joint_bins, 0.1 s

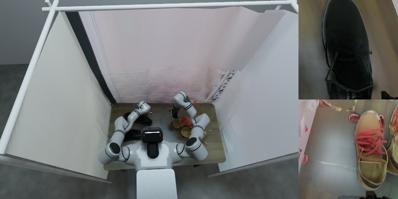R joints 50 95 -94 -85 -129 -115 294, 341 -204 180, 0 0 -100, -97 -22 0, 0. L joints -70 -124 102 40 148 74 -292, 411 20 52, 16 -7 -98, 90 -41 18, 46. Camera -189 38 1452, 48 -3 -87, -6 -100 1

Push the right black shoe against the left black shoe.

128 128 128 128 128 128 128 0 127 128 128 127 128 128 128 4
